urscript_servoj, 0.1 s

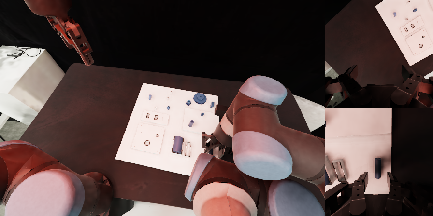R joints -200 -133 157 -103 -91 -6, 152 -168 52, -20 5 -98, -24 -97 0, 38. L joints -205 -117 115 -89 -89 18, 332 248 309, 2 1 -100, -67 -74 -2, 85. Camera 26 23 548, 52 0 -85, 3 -100 2
servoj([-3.4878, -2.3151, 2.7477, -1.7983, -1.5936, -0.1058]) # right
rq_move(142) # right
servoj([-3.5773, -2.0436, 2.0090, -1.5519, -1.5524, 0.3068]) # left
rq_move(0) # left

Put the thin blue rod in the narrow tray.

servoj([-3.4890, -2.2951, 2.7721, -1.8435, -1.5939, -0.1069]) # right
rq_move(161) # right
